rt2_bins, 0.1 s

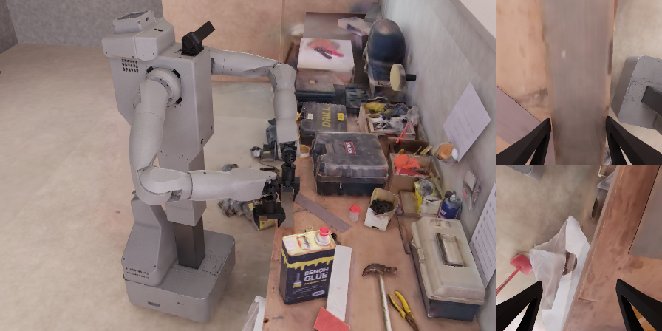R 516 -313 82, 1 0 -100, 91 42 1, 76. L 539 -88 57, 5 -19 -98, -98 -22 0, 56. Base. Head 0 52. Camera 839 -1627 1298, -25 79 -56, 95 30 0

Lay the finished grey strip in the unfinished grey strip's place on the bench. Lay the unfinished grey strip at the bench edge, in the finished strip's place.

0 121 117 128 127 129 122 35 131 117 128 128 127 127 212 128 128 128 128 128
